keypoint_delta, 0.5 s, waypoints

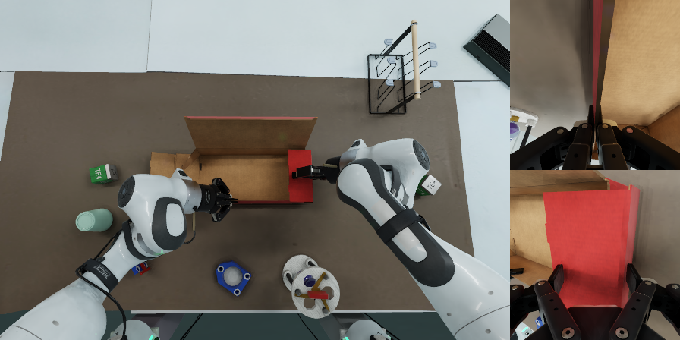R 170 801 99, -56 83 -2, 83 56 0, 74. L -47 817 22, 61 79 -4, -3 7 100, 4. Camera 882, 2 99 15, 100 -2 0

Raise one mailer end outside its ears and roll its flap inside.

R498513525499494491487495501 L503505493507492513508495522
